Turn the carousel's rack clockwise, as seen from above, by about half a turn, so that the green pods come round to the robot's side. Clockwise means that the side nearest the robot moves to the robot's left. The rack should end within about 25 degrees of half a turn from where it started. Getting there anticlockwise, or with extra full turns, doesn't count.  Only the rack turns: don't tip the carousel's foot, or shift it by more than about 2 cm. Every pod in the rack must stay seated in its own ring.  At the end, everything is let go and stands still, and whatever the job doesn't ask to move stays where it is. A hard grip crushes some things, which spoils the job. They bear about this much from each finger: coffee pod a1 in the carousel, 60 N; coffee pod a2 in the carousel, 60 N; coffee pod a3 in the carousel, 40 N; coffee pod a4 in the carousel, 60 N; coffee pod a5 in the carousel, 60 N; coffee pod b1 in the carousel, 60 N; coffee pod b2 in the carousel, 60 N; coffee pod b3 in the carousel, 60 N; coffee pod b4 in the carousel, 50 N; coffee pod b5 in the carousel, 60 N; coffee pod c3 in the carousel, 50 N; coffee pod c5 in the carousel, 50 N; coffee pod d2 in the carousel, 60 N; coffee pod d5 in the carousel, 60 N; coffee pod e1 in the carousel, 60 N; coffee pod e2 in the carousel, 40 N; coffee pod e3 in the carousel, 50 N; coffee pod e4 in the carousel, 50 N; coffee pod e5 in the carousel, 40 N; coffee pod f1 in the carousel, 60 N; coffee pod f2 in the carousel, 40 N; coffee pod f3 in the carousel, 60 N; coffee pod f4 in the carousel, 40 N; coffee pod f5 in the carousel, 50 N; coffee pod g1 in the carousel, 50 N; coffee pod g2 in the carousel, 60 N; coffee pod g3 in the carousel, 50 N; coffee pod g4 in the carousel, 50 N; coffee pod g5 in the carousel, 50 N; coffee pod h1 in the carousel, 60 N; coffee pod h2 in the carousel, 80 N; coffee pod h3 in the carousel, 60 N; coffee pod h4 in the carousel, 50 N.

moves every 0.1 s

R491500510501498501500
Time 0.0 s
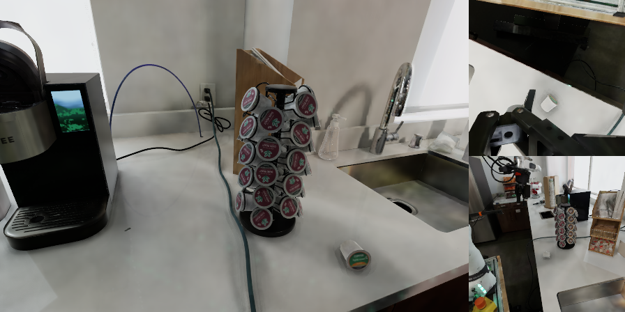C525 R585508323519596481426502432087e654440249

R481500520501495502500
R471499530502492503500
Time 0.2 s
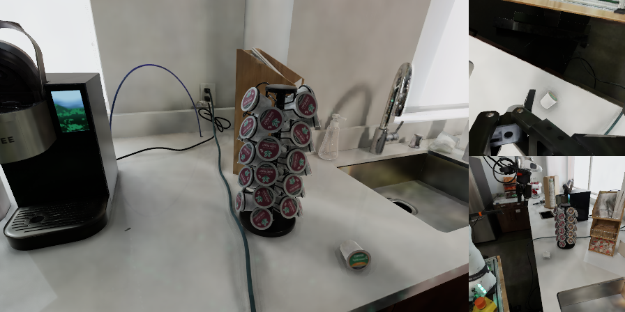C525 R583508325518597483428501431087e653440250

R465498537502491504500
R462497541502490503500
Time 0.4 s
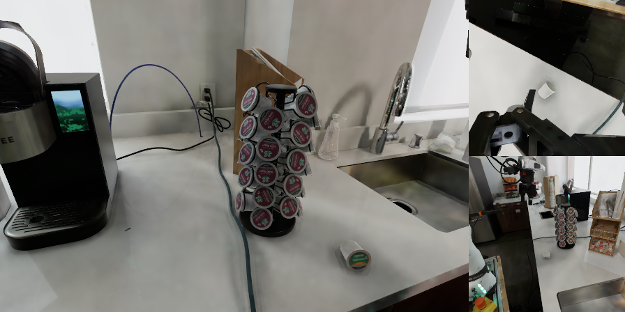C525 R579508328516597484430500429087e651439252

R462497542502489503500
R461497543503489503500
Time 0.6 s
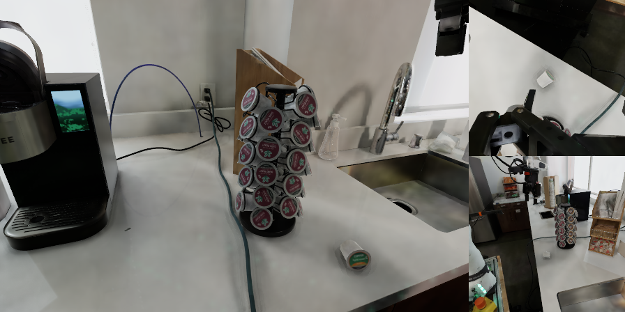C525 R573508334515598486434499425087e647438258

R461497543503489503500
R461498543503489503500
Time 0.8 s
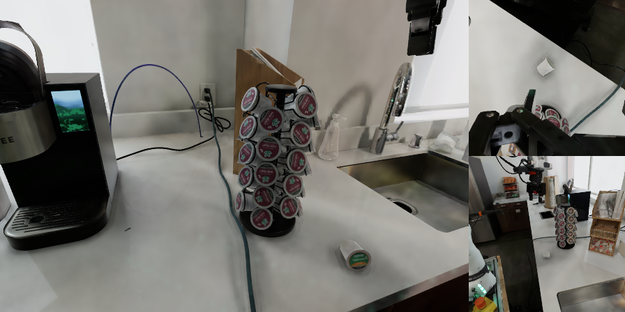C525 R568509340513598488437499422087e643437262

R462498543503489503500
R462498544503489503500
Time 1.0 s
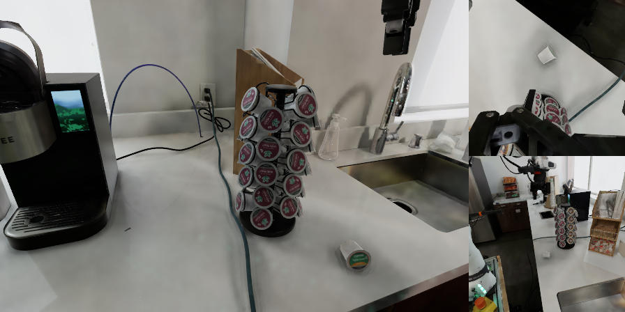C525 R562509345512599490441498419087e639437267

R462499544503489503500
R461499544503489503500
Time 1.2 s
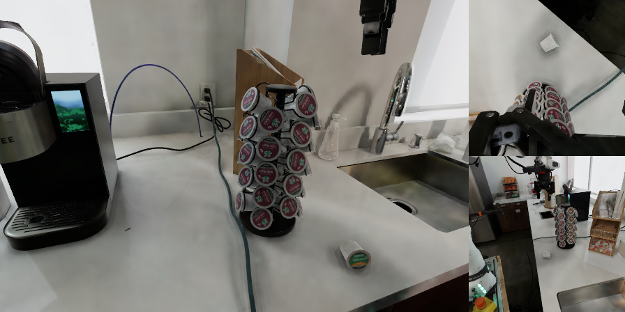C525 R558509349510599491444498417087e637438270

R461500544503489503500
R461500544503490503500
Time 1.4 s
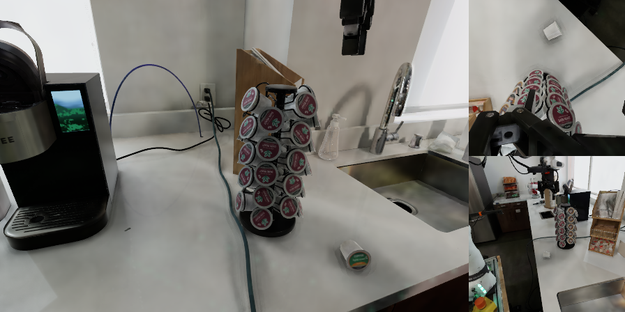C525 R553510354509599492448498414087e633438275

R461501544503490503500
R461501544504489504500
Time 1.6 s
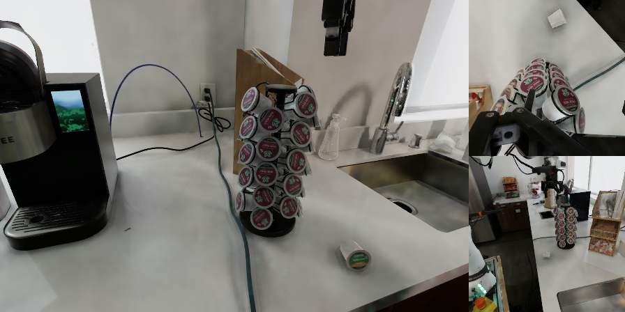C525 R547511361506600494453498412087e628440280

R461502544504489504500
R464501541503490503500
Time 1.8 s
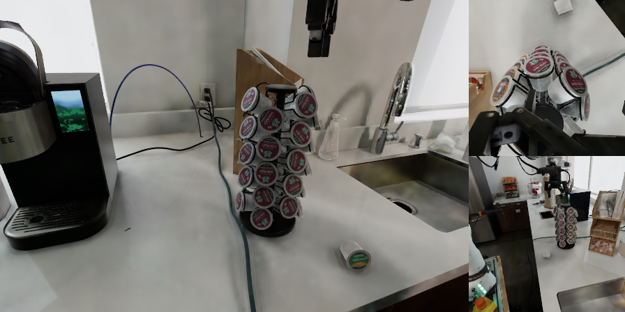C525 R542512366504600496458498409087e625441284

R468501537503491502500
R472500533503492502500
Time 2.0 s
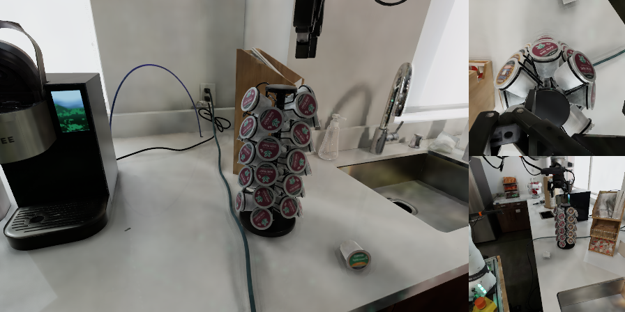C525 R538512370503600496461498408087e622443288

R478499526503494502500
R482498522503495501500
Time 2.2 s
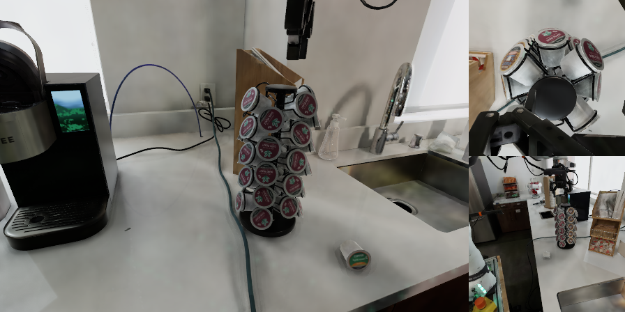C525 R535513373502600497463498407087e619444291

R484497519502495501500
R486497517502496501500
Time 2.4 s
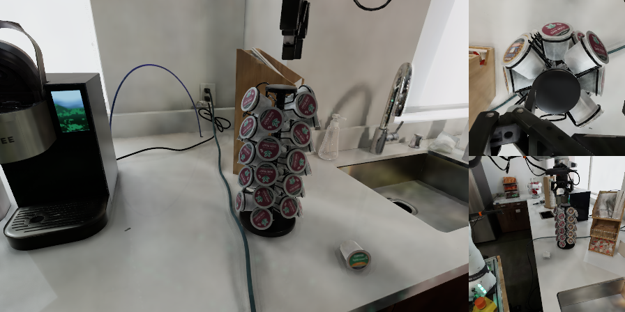C525 R533513375501600498465498406087e618445292

R487498516502496501500
R489498514502496501500
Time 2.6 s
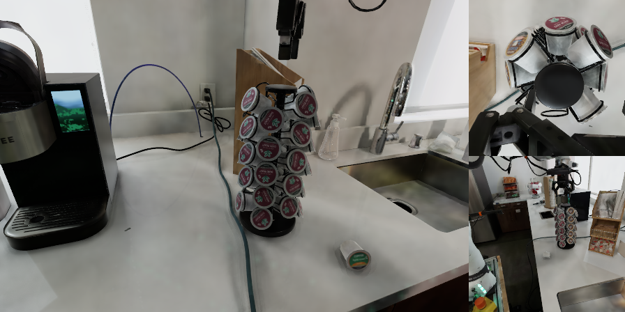C525 R532513377501600498466498406087e617446293

R489498514502496501500
R489498514502496501500
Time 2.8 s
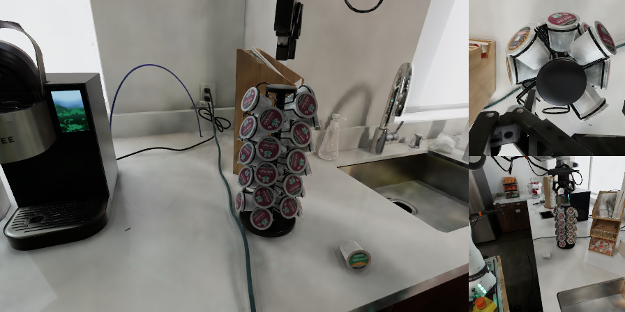C525 R531513378500600498467498406087e616447294

R490498513502497500500
R492498511502498500500
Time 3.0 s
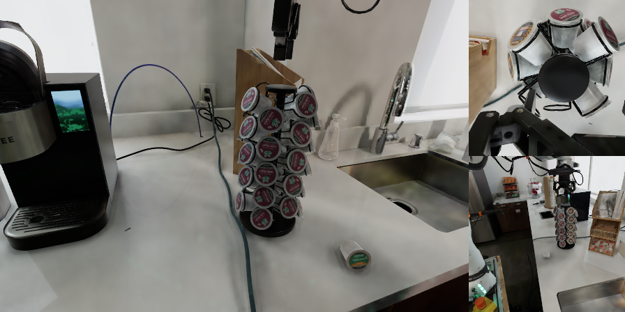C525 R530513378500600498468498405087e616447295

R494498509
R496497507
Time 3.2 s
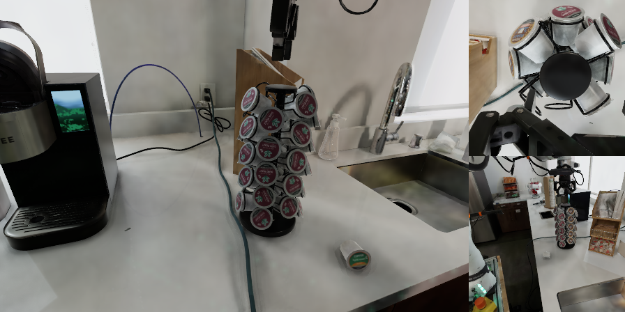C525 R529514379500600498468498405087e615448296

R497496506
R497496505
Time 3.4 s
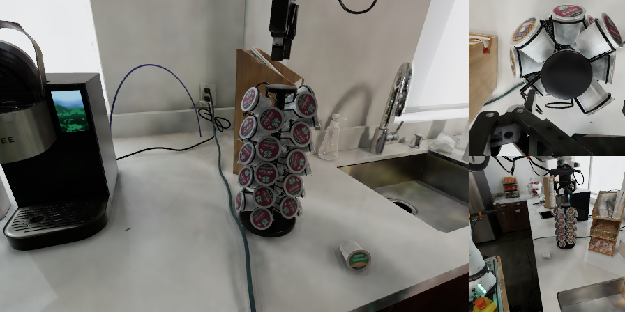C525 R529514379500600499468499405087e615448296

R497497504
R498499503
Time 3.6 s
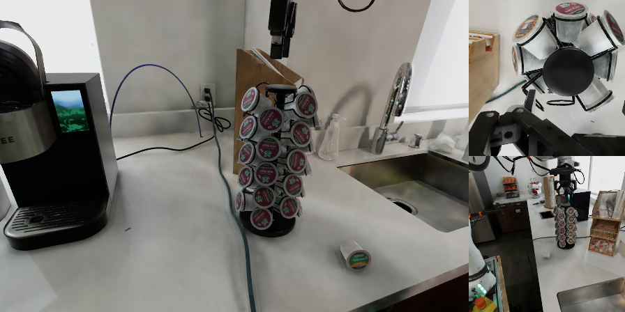C525 R528513380500600500469500405087e615448296

hold
hold
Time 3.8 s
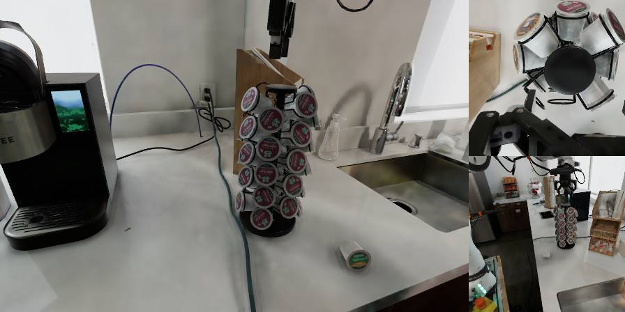C525 R528513381500600500469500405087e614448296

hold
R502500499
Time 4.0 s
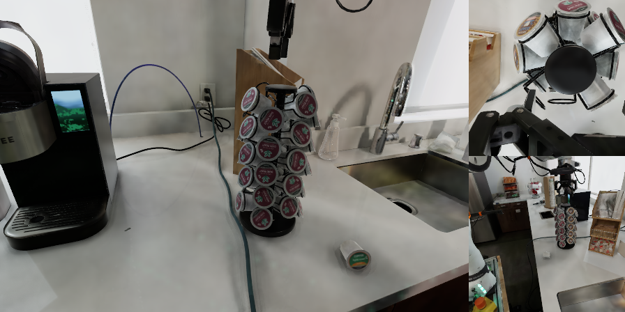C525 R528513381500600500469500405087e614448297

R502499499
R502499498
R502499498
R502499499
R502499499
hold
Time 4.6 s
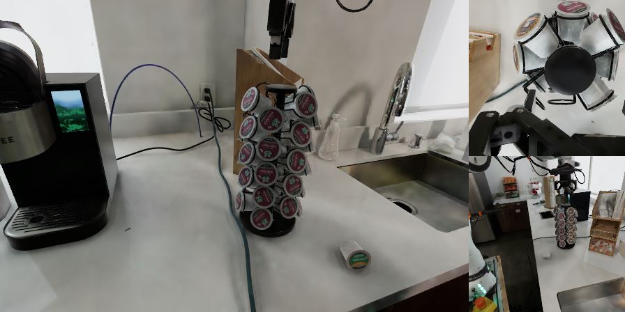C525 R528513381500600500469500405087e614449297

hold
R503509499
R506519500
R507527500
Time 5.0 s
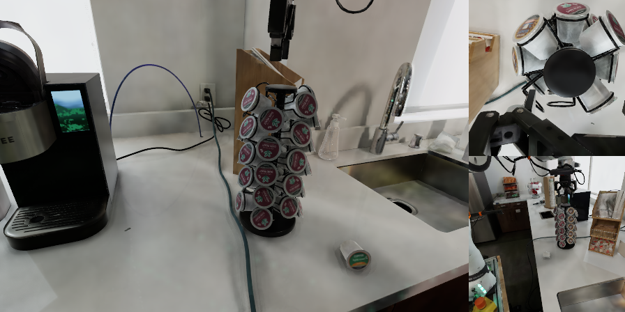C525 R528514380501600499469500405087e614449297

R507531501
R506528501
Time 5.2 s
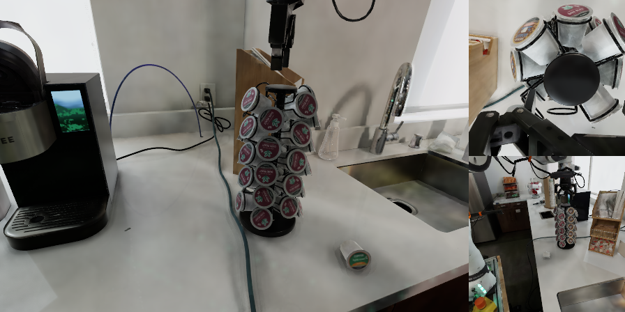C525 R529519380502600499469499405087e614449297

R504524501
R503519501
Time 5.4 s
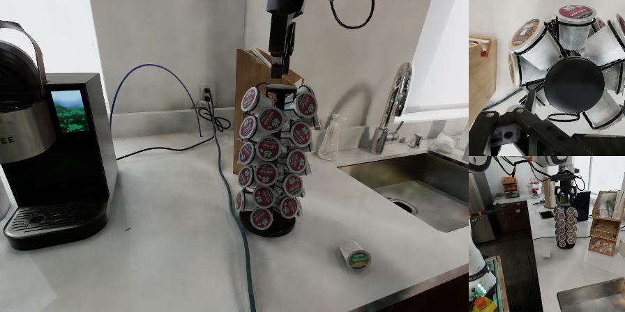C525 R529521380502600498469499405087e614449297

R503516501
R502514501
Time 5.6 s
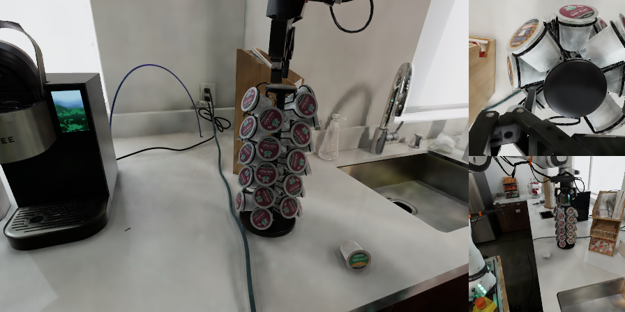C525 R530524380502600498469499405087e614449297

R502514501
R502514501
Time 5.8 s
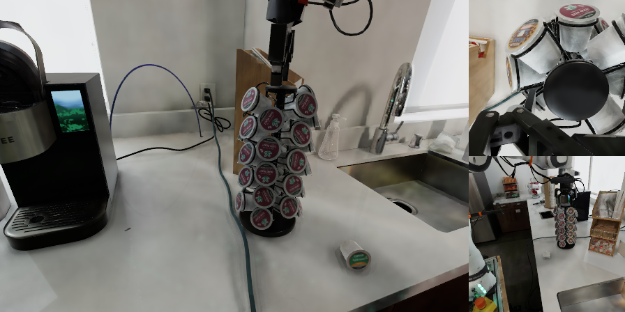C525 R530525380502600499469499405087e614449297

R502513501
R502510501
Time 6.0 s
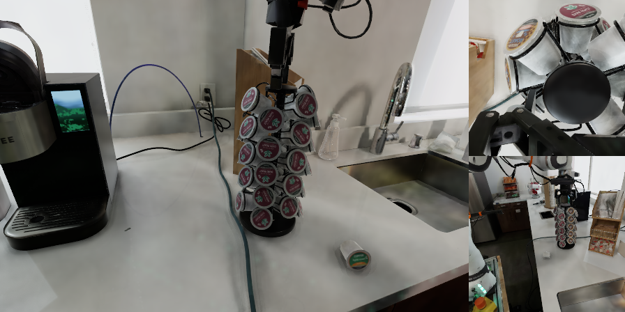C525 R530527380502600499469499405087e614449297

R502507502
R502505502
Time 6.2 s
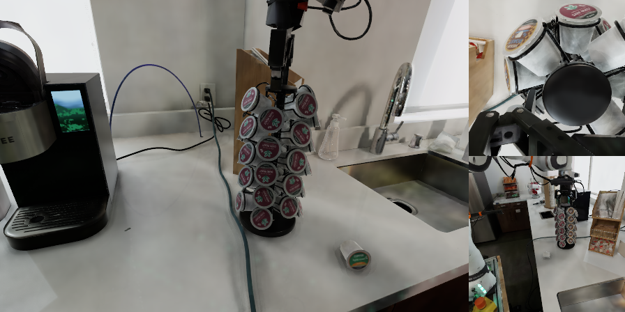C525 R530527380502600499469499405087e614449297

R502505502
R503504501
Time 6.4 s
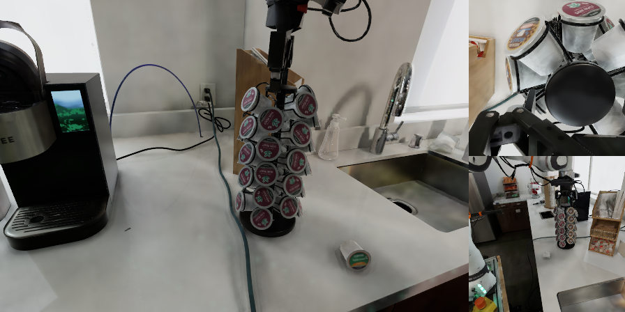C525 R529528381501600499469500405087e614448297

R503502499
R502499498
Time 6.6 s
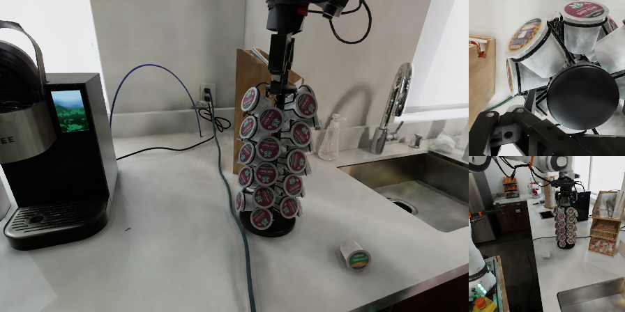C525 R530529381501600500469500405087e615448297

R502498498
R501498498
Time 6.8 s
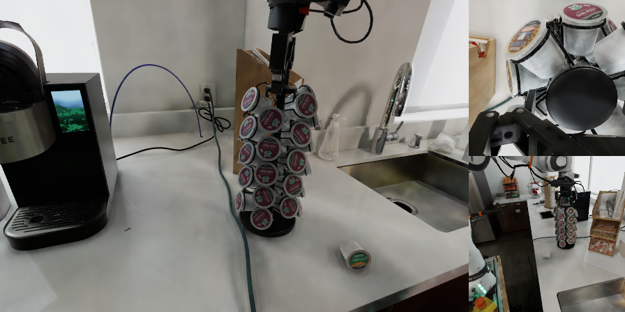C525 R530528381500600500469500405087e615448296

hold
hold
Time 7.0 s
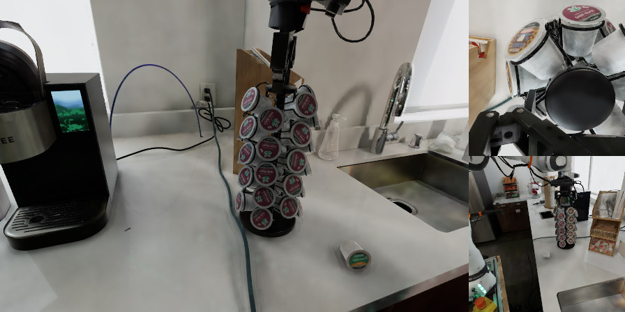C525 R531528381500600500469500405087e615448296

hold
hold
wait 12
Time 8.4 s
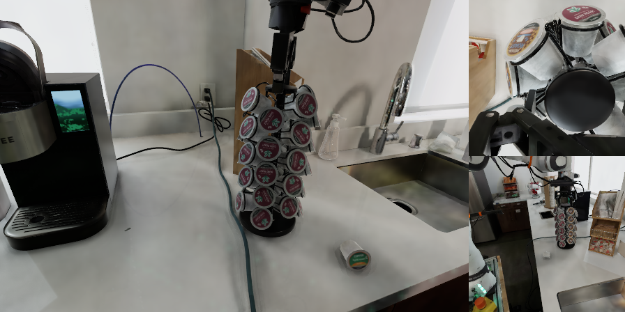C525 R531528380500600500469500405087e615448296

R498500501500500500460
R498500501500500500460
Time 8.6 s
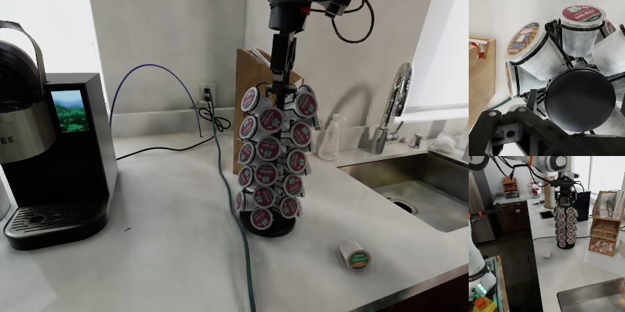C525 R531528380500600500469500405080e615448296

R499499501500500500460
R499499501500500500460
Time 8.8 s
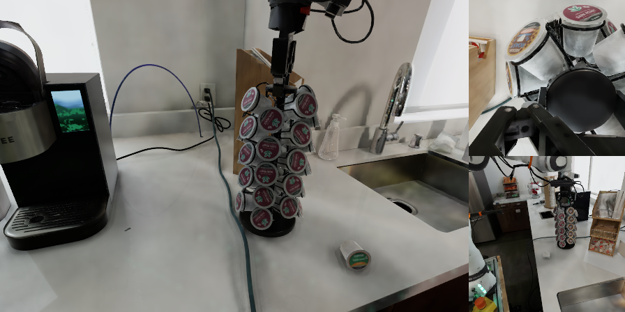C525 R530528381500600500469500405067e615448296

R499499500500500500460
R499499500500500500460
